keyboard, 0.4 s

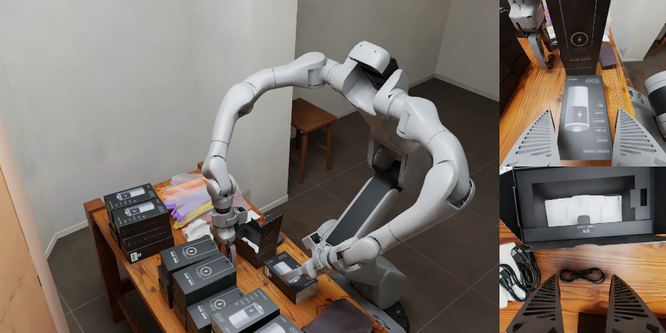R -92 1323 1325, 0 100 -1, 60 -1 -80, 94. L 162 1257 1209, -40 75 53, 80 0 59, 113. Base. Head 0 49. Camera 1353, 0 56 83, 100 0 0

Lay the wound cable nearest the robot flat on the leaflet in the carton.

R> f4 s1
